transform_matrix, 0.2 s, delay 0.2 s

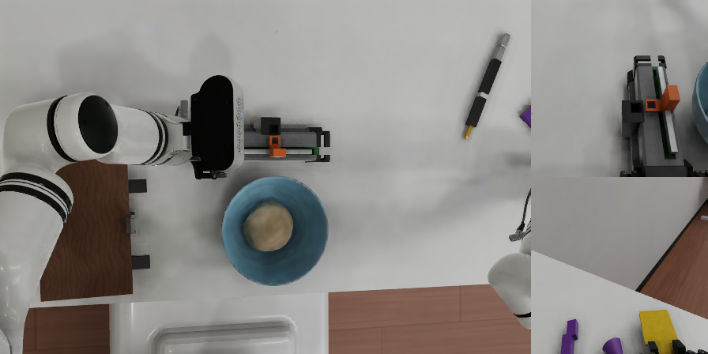R 313 -478 35, 47 -65 -60, -81 -59 0, 19. L 341 82 45, 1 -54 -84, -100 -2 1, 44. Camera 303 205 854, 0 -22 -98, 1 -98 22
right matrix: 0.353 -0.809 0.470 0.313 -0.483 -0.588 -0.649 -0.478 0.801 0.002 -0.598 0.035; gripper: 0.019
left matrix: 0.021 -1.000 0.006 0.341 -0.840 -0.021 -0.543 0.082 0.543 0.007 -0.840 0.045; gripper: 0.044

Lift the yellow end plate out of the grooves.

right matrix: 0.353 -0.812 0.466 0.311 -0.483 -0.584 -0.652 -0.480 0.801 0.005 -0.599 0.022; gripper: 0.000
left matrix: 0.021 -1.000 0.007 0.341 -0.839 -0.022 -0.543 0.082 0.543 0.005 -0.840 0.045; gripper: 0.000
